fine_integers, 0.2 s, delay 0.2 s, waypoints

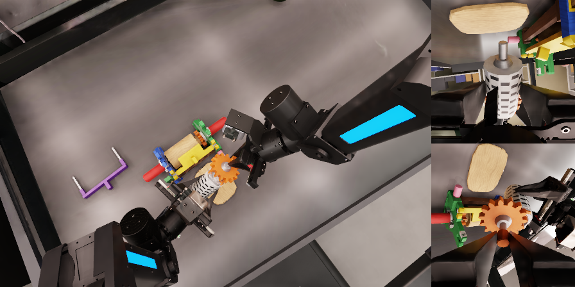R 340 -53 171, 23 64 -73, -49 73 49, 16. L 337 26 106, 21 -92 -33, 98 18 12, 46. Camera 298 22 767, 16 -11 -98, -58 -81 -1
34041,-5341,17069,-5613,25407,8716,1610,33677,2550,10625,13417,14750,-8107,4585

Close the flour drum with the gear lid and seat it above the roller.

33849,-5058,17189,-5743,25307,8952,0,33565,2386,10612,13463,14684,-8172,0
